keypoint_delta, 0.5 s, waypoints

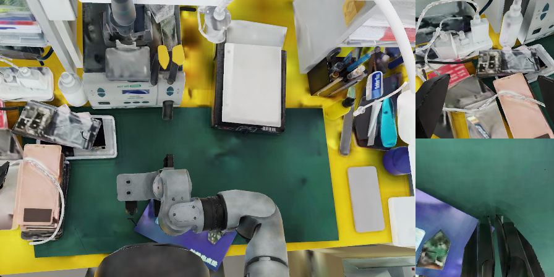R 17 833 56, -16 98 8, -3 -9 100, 4. L -270 662 84, 28 56 78, 94 1 -34, 82. Camera 846, 15 97 18, 99 -15 0

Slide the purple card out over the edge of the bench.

R509504492503500492503500501 L500500500
